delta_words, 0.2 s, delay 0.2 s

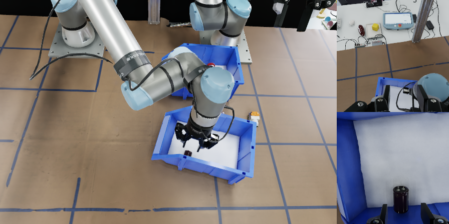R 126 694 267, -4 99 -13, 95 0 -31, 47. L 240 247 336, -12 76 -63, -99 -2 17, 41. Camera 805, 6 87 50, 100 -7 0

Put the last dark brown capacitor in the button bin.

R left 3 down 52 near 6 tipaway 0 L right 0 close 1
